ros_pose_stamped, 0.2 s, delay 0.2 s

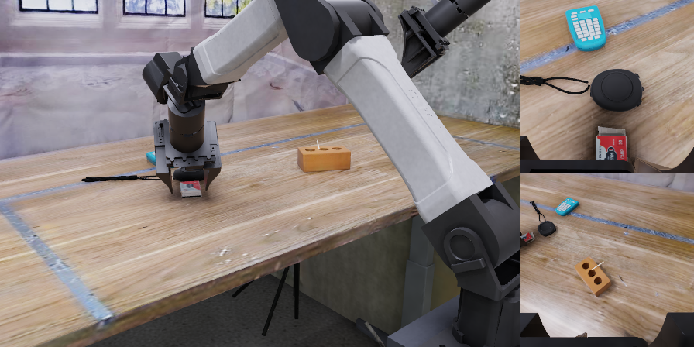R 414 -163 194, 67 33 -66, 38 -92 -7, 41. L 567 246 16, 60 -34 -72, -48 -88 1, 58. Camera -214 717 321, 74 -60 -30, -63 -78 0
right_pose: {position: {x: 0.4136, y: -0.1631, z: 0.1939}, orientation: {x: -0.897, y: -0.164, z: -0.396, w: 0.114}}
right_gripper: {position: 0.0414}
left_pose: {position: {x: 0.5671, y: 0.2464, z: 0.0156}, orientation: {x: 0.899, y: -0.228, z: 0.361, w: 0.098}}
left_gripper: {position: 0.0579}

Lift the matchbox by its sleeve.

right_pose: {position: {x: 0.4426, y: -0.1070, z: 0.1730}, orientation: {x: -0.862, y: -0.261, z: -0.396, w: 0.179}}
right_gripper: {position: 0.0270}
left_pose: {position: {x: 0.5568, y: 0.2439, z: -0.0160}, orientation: {x: 0.908, y: -0.224, z: 0.336, w: 0.107}}
left_gripper: {position: 0.0430}
